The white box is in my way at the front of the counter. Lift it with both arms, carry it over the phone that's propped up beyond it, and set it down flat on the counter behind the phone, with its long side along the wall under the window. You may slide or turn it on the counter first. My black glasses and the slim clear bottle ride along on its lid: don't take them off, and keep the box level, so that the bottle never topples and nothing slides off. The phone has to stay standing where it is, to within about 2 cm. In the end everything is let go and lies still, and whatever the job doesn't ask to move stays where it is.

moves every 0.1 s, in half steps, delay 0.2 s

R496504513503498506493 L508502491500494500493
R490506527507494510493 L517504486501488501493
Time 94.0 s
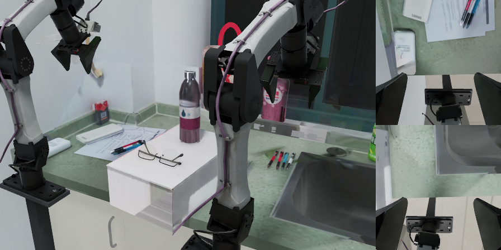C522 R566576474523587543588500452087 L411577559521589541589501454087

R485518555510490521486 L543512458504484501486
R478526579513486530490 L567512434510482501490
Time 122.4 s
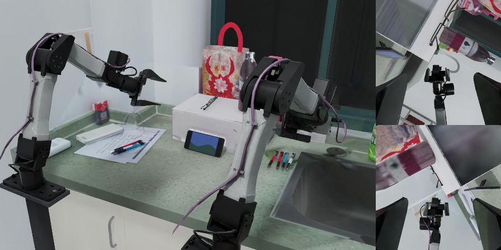C522 R576610539487541590478588458085 L478607592586540532524414544086

R503484497
R504488499
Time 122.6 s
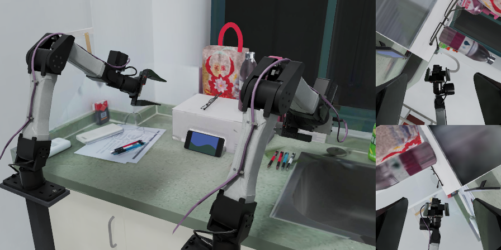C522 R576609539487540591479588458085 L478607592586540532524414544086

R504488499
R504488499
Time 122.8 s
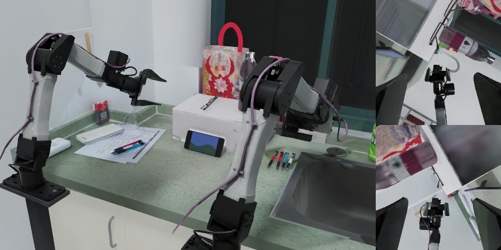C522 R576609539487540591479588458085 L478607592586540532524413544086

R504488499
R503488500
R503488500
R503492500
R503494500
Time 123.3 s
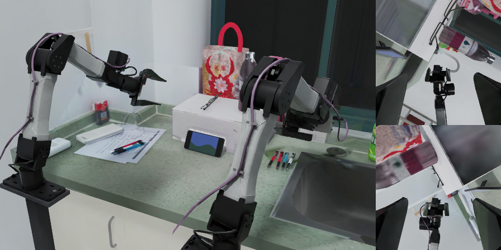C522 R576608539488540591480589459085 L478607592586540532524413544086

R503496500
R503494500
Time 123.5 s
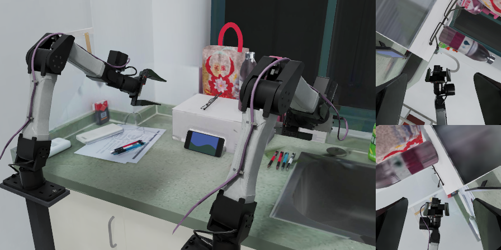C522 R576608539488540591480589459085 L478607592586540532524413544086

R503496500
R503496500
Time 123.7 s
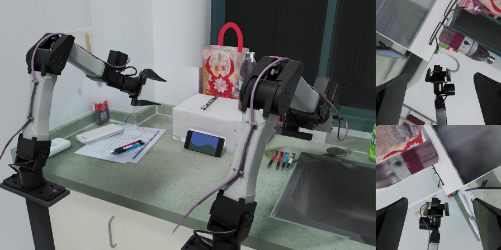C522 R576608539488540591480589459085 L478607592586540532524413544086

done
